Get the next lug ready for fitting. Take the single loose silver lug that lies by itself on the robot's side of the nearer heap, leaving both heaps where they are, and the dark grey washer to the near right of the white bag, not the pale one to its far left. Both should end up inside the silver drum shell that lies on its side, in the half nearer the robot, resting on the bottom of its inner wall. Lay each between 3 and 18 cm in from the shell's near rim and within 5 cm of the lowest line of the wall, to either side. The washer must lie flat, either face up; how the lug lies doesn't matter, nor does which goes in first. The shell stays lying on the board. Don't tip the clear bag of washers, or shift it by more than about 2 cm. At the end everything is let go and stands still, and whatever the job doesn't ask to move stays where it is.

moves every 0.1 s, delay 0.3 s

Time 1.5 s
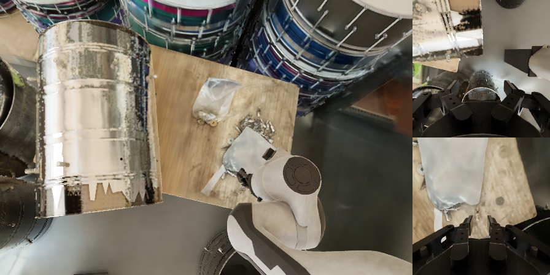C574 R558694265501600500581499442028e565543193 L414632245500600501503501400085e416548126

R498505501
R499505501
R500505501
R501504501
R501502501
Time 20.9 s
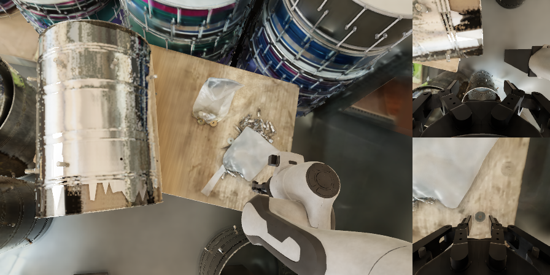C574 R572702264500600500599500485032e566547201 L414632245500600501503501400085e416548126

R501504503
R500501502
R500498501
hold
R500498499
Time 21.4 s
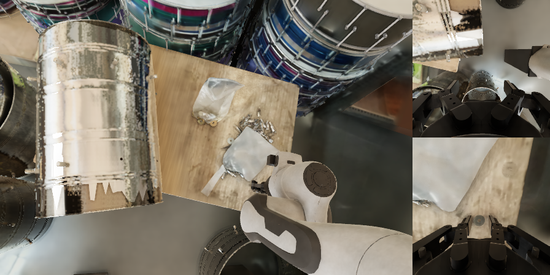C574 R573705264501600500599499486032e566548204 L414632245500600501503501400085e416548126

R500498499
R500498499
R500498499
R500498499
R500498499
R500498499
R500498499500500501467
R501497499500500501467
R501497499500500500468
R502498499500500500480
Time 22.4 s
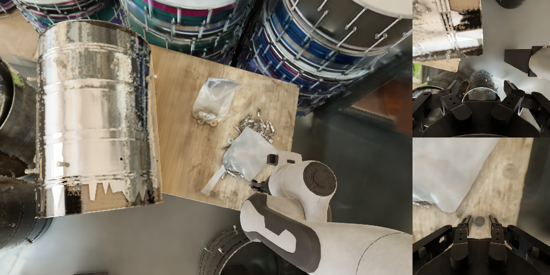C574 R573705265500600500599500485032e566548204 L414632245500600501503501400085e416548126

R501498498500499500479
R500498499500499500479
R500498499
R500498499
R500498499
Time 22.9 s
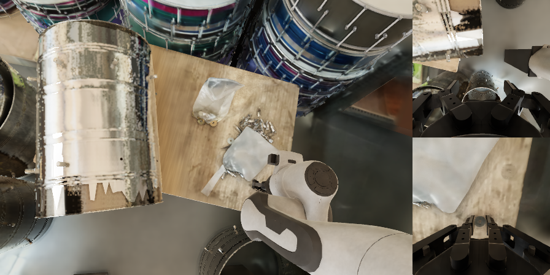C574 R573705265500600500599500485021e567548204 L414632245500600501503501400085e416548126

R500498499
R500498498
R500499498
R500499498
R500500497
R500500497
R500500498
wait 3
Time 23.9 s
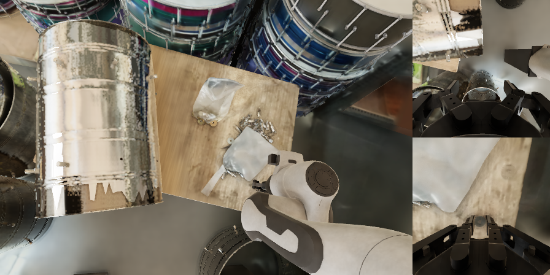C574 R573704265500600500599500486021e567548204 L414632245500600501503501400085e416548126

hold
R499493500
R498486500
R493467498
R489450496501502499490
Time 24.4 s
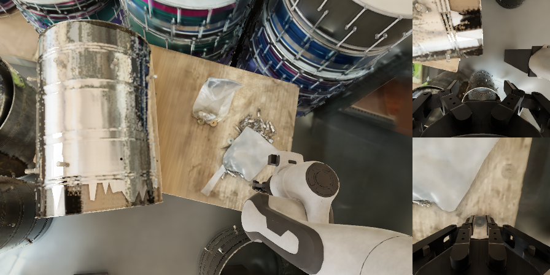C574 R573704265500600500599500487021e567547201 L414632245500600501503501400085e416548126

R470451482504504497490
R450458469507504495490
R432476455509504494490
R423490446509504493490
R421499446510503493490
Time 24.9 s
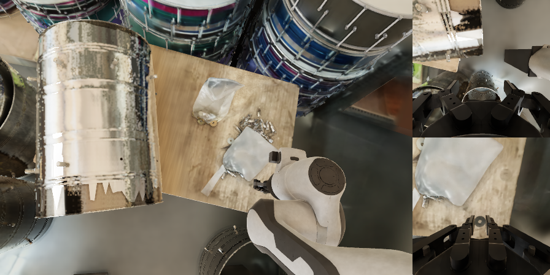C574 R568691263504600502599496487021e567543189 L414632245500600501503501400085e416548126

R422502450511503494490
R421502457512502495490
R419501462514502496490
R416499471516500497490
R415498476517499497490
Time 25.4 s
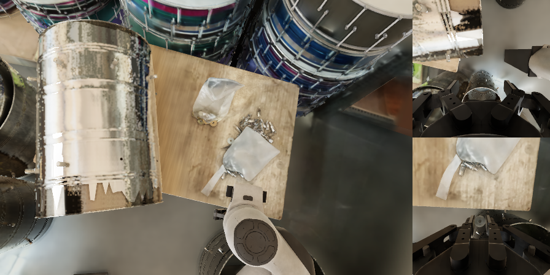C574 R541689243516598513598485485021e563540172 L414632245500600501503501400085e416548126

R411496489520497498490
R404496499522495499490
R398500508523493501490
R393506513521493503490
R395513519518493505490
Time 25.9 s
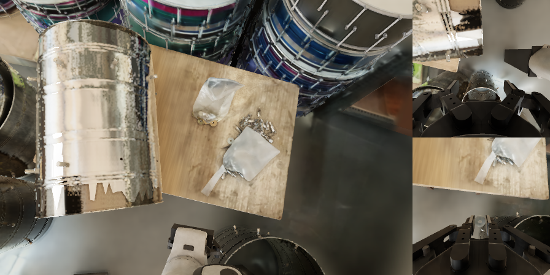C574 R517687234522590537597482486021e556541168 L414632245500600501503501400085e416548126

R399521523515495506490
R411528529511496508490
R421533533508497508490
R434536536505498509490
R443535538504499509490
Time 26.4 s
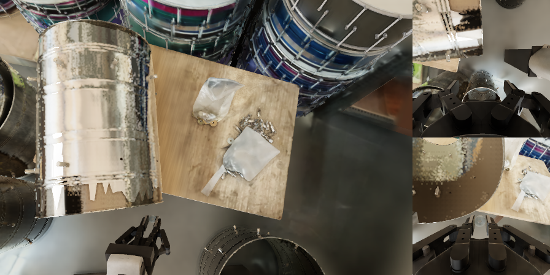C574 R482682245513568572599487494021e546546188 L414632245500600501503501400085e416548126

R452533533502500508490
R458531528501500507490
R467528517500501506490
R473526509500501505490
R480526502499501504490
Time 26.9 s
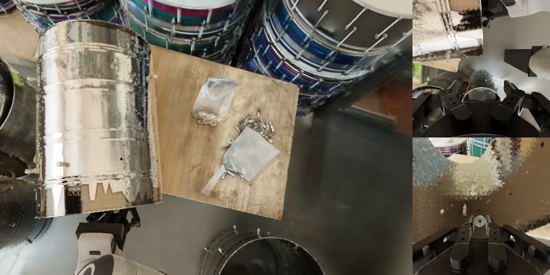C574 R464687261504561579600495498021e537556206 L414632245500600501503501400085e416548126

R484526499498501503490
R488527497497501502490
R489528496497502502490
R490528495497502502490
R489529494497502502490
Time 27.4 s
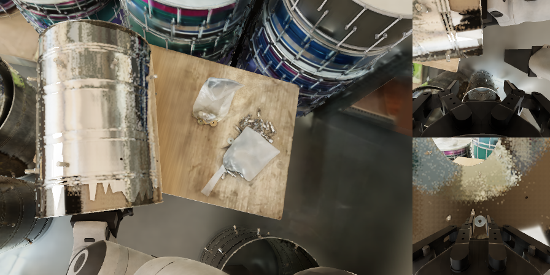C574 R460690266502560580600498499021e534561212 L414632245500600501503501400085e416548126

R489528494497502502490
R489528494498501502490
R490526495498501503490
R490526495498502502490
R491524495497502502490
